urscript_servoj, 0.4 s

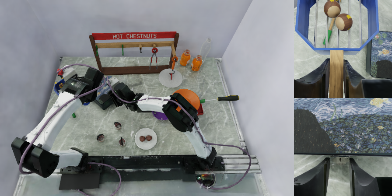R joints 53 129 89 6 6 5, 366 165 56, 58 59 -56, 72 -70 -1, 23. L joints -24 73 73 -69 -53 -62, 274 313 248, 53 64 -56, 77 -64 -1, 16. Camera -175 17 953, 52 -4 -85, -2 -100 3
servoj([0.9316, 2.2584, 1.5491, 0.1074, 0.1017, 0.0860]) # right
rq_move(189) # right
servoj([-0.4179, 1.2765, 1.2763, -1.2026, -0.9221, -1.0891]) # left
rq_move(209) # left

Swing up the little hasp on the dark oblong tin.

servoj([0.9264, 2.2908, 1.7390, -0.2222, 0.0800, 0.1025]) # right
rq_move(255) # right
rq_move(253) # left
